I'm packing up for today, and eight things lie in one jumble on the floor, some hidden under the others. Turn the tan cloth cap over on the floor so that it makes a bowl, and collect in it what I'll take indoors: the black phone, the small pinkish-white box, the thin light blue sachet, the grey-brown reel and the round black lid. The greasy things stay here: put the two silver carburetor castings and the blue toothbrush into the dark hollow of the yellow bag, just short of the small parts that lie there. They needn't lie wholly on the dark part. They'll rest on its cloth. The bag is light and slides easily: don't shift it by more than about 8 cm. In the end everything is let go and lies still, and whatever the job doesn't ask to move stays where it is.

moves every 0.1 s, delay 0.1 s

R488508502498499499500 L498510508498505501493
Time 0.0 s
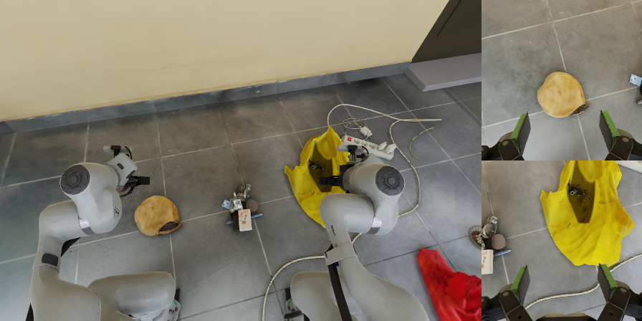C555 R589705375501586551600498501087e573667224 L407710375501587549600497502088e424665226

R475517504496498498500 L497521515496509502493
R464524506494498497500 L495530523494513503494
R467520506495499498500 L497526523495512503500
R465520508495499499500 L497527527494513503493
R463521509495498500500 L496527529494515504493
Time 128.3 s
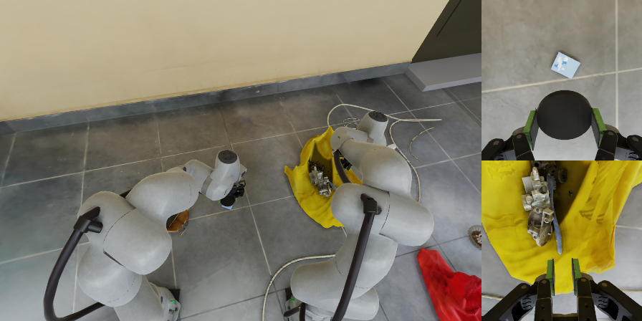C555 R626757421500600500592500538024e585646318 L487775388499600501599501511068e435643305

L455492477498508499490
L450493478499509499490
L460493481499507498490
L459492480499507498490
L457492480500507497490
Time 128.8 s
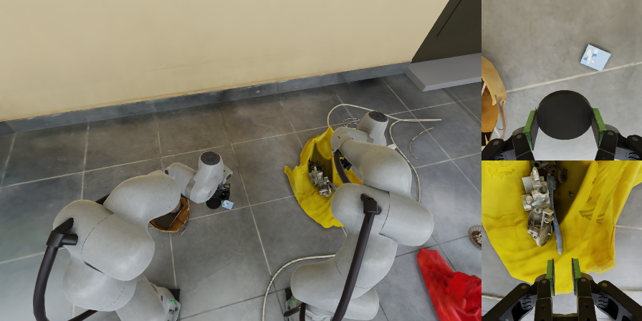C555 R626757421500600500592500538024e585646318 L472774385498600500600502503068e427641300

L452493479500508497490
L462493481500507497490
L462493480500507497490
L461493480500508497490
L455493479500508497490
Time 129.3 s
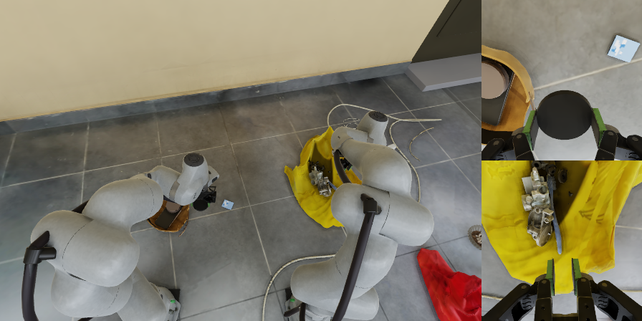C555 R626757421500600500592500538024e585646318 L458774382497600500600503496068e419640296

L465494481500507496490
L464493480500507496490
L462493479500508496490
L457494479500508497490
L467494480500506497490
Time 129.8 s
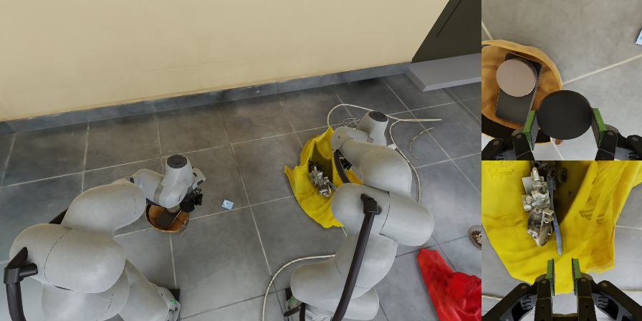C555 R626757421500600500592500538024e585646318 L443774381497600500599503488068e413640290

L466494479500507496490
L465494478500508496490
L459495478500509497490
L469495479500507497490e481505466
L470501478500507496490
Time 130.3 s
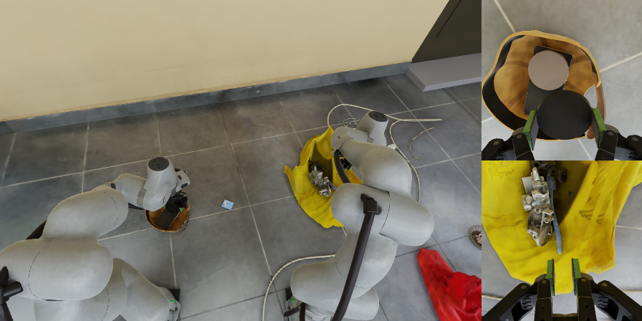C555 R626757421500600500592500538024e585646318 L428774378497600500598503481068e408640285

L470508478500508496490
L475509481500507497490
L483519484501505497490
L492524488501503497490
L498523490501503497490
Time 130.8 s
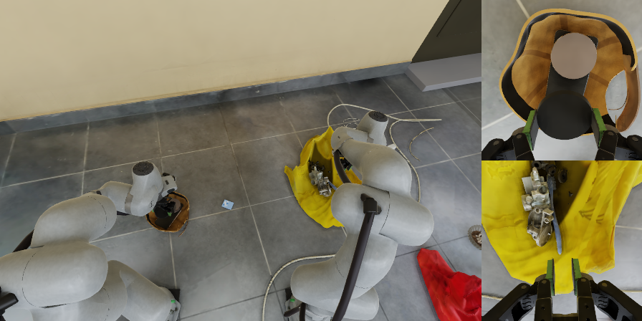C555 R626757421500600500592500538024e585646318 L418778375499600500597501476068e406640284

L499526491
L500526493
L502525494
L504523495
L505518495
